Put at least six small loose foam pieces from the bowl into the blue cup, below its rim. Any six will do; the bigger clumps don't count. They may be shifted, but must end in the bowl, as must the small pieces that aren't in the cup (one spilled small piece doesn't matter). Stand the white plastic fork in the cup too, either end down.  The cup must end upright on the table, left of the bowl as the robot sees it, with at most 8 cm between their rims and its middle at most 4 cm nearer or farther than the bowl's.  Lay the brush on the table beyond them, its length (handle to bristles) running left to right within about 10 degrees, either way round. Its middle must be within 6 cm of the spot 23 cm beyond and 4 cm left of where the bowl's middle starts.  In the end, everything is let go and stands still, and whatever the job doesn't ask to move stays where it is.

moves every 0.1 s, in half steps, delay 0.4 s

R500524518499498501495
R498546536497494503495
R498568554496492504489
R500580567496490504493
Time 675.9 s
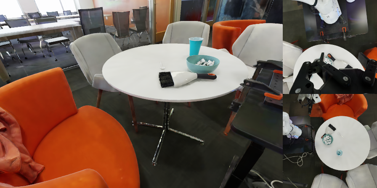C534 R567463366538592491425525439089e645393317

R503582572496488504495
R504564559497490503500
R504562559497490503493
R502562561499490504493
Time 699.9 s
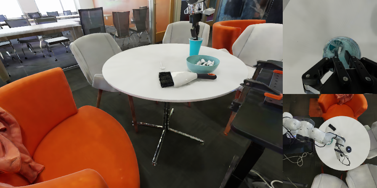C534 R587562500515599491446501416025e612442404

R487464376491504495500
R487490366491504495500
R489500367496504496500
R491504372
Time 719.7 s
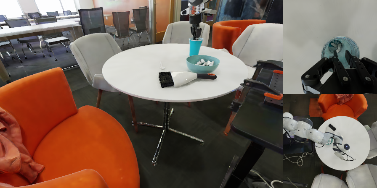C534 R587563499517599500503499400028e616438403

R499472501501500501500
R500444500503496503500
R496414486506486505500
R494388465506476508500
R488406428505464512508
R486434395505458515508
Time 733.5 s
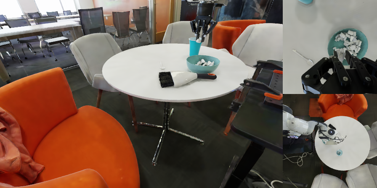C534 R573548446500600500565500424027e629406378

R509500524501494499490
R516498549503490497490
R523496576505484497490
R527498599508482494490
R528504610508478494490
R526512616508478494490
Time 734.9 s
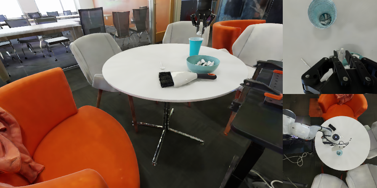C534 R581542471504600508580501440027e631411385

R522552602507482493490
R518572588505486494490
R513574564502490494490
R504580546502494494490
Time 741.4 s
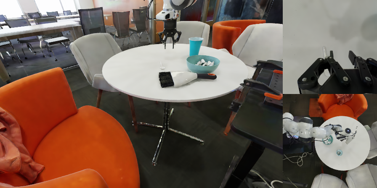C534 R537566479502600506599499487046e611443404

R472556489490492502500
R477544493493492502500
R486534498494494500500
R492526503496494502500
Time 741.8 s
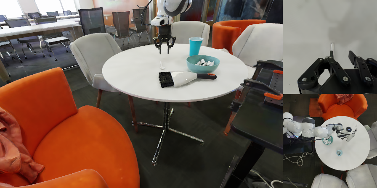C534 R529573476501600503600499492046e606450404

R496522504
R499520504
R499518504
R497518503
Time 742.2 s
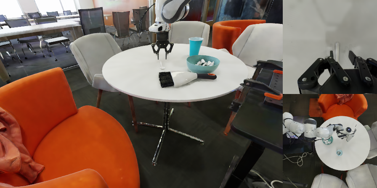C534 R526581474500600501600500493046e604457405

R496518504
R496514504
R496508504
R496502504
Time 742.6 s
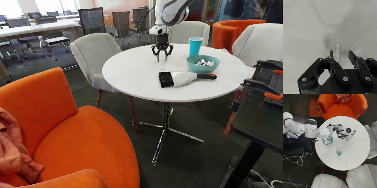C534 R526584474500600500600500493046e603460406

R498500506
R498498506
R496498504
R497498503
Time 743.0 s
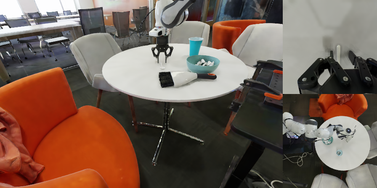C534 R526587474500600500600500493046e603462406

R497498503
R497500503
R497500503
R497500503
R497498503
R497498503
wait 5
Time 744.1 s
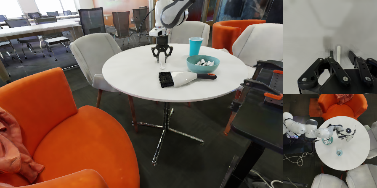C534 R526587475500600500600500494046e603462406

hold
hold
hold
R494504500
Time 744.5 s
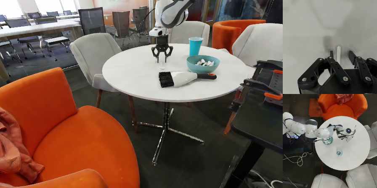C534 R526586475500600500600500495046e603462406

R492508503499498499500
R492508503
R496506502
R500504500499500499460
R504502498497500497460
R505504497497500497460
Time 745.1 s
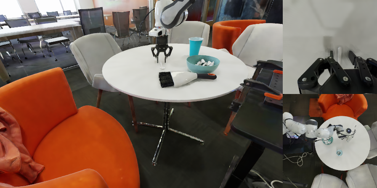C534 R525587475500600501600500496046e602463406

R505506494497500497466
R504506493496500499475
R502506491497502500484
R502506491497502500492
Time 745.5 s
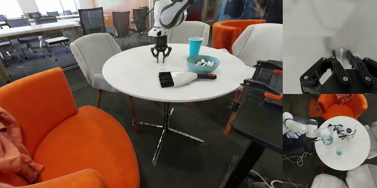C534 R524587476500600501600500497030e601464405

R502506491497502500492
R502506491497502500492
R502506491
R502506491
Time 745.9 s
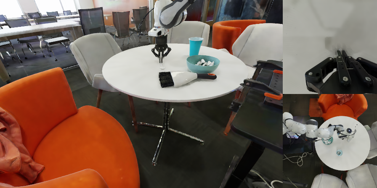C534 R524587477500600501600500497009e601464405

R502506491
R502506491
R505478491501504499492
R508452491507506498492
R518408495517510496492
R531366498527514494492
R560340508538520491492
R564368503532514488492
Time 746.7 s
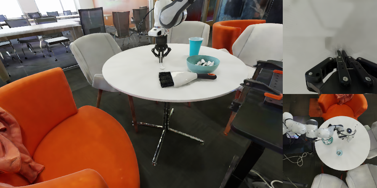C534 R524587476500600501600500497009e602463405

R584372502536516486492
R591376503542520486492
R600368508547524486492
R602356505550524486492
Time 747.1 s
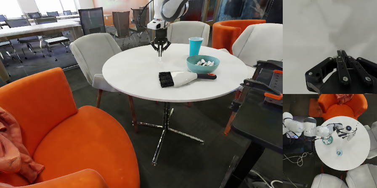C534 R524573479499599511599502490009e603452403

R604346503550524486492
R578380494538518491492
R579386495538518491492
R584388502542520492492
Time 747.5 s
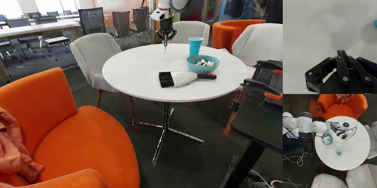C534 R534558483507596528598499480009e605435397

R594402514542520489492
R599414518539518486492
R601426522534518485492
R601438525533518484492
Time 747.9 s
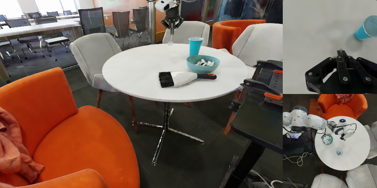C534 R544541486516588545595498469009e606422388

R600444529533516484492
R597448532533516484492
R572456521526512488492
R569456521526512488492
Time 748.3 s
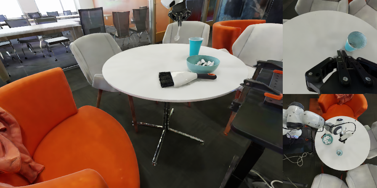C534 R555532490525579556592498461009e606416383

R572452524528512487492
R583448530532512485492
R565456523526510488492
R567458524526510488492
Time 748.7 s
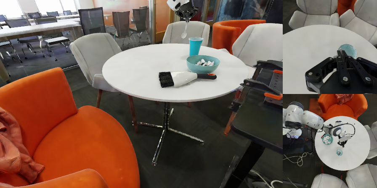C534 R569528497536568564588497453009e607415382

R571456528528510487492
R579454535532512485492
R560464526525508490492
R550490522522506490492
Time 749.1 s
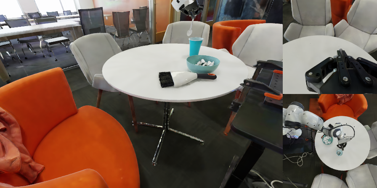C534 R578524501544559568585497448009e607415382

R541512520521506492492
R528540517517504493492
R512560513514500496492
R501570514513498498492
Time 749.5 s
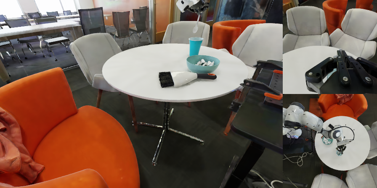C534 R589520506551549570581497442009e607415382

R495572514511498496492
R494572516510498498492
R494570519510498498492
R493544520511498499492
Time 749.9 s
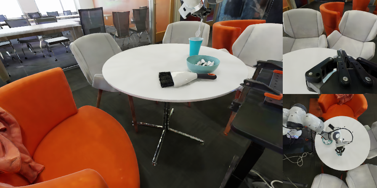C534 R595527507555545570579498439009e605419385

R494536522511496499492
R493530520511496499492
R494528519511496499492
R494522516510496498492
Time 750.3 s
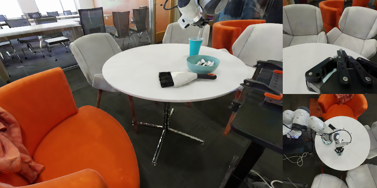C534 R595540506556545570579497439009e602426390

R494518516510496498492
R494512516508496499492
R494508516510496501492
R495506514510496501492
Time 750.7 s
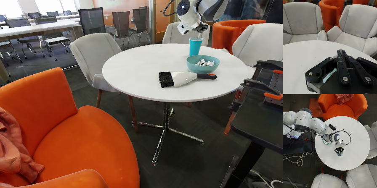C534 R595547507556544570579498439009e600431392

R495506514510496501492
R495508514508496499492
R495504514508496499492
R495500514508496499492
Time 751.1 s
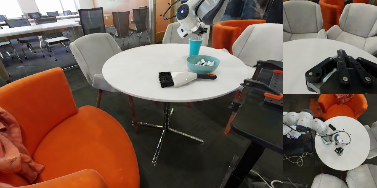C534 R595552507556544570579497439009e599434394

R495494514510496501492
R495490514510496501522
R494486513510496501522
R494486513508496499521
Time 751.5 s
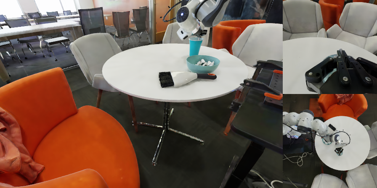C534 R595554507556544570579497439009e598436394

R494486513508496499513
R495488512508496499505
R495488512508496499500
R496488510508496499500
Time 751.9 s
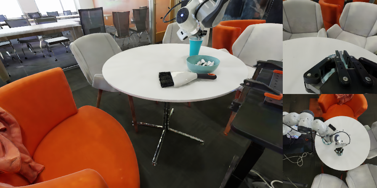C534 R595555507556544571579498439021e598436395

R496488510508496499500
R495488512508496499500
R495488512508496499500
R495488512508496499500
R495488512508496499500
R495488512508496499500
R498490509507498501500
R499494504
R500496503
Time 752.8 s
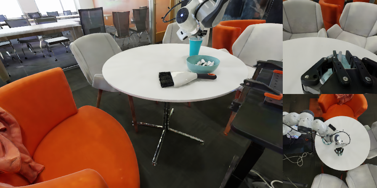C534 R595555507556543571579498439030e598436395

hold
hold
R491474489501500499494
R483452477501500499494
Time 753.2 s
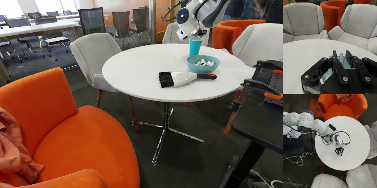C534 R594554508555541573580500440030e598436395

R464434450497504503495
R454420422495508509500
R452442397488518516500
R459468384483524519500
R469492387480524520500
